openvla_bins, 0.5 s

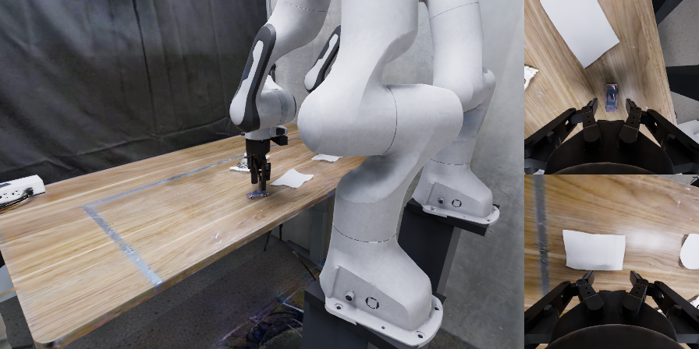R 235 -138 1342, -3 94 35, -57 27 -77, 72. L -12 28 1011, 0 92 39, 41 35 -84, 56. Camera 466, 0 -92 -39

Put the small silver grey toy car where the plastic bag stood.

96 123 130 130 58 99 168 127 143 134 128 128 128 157
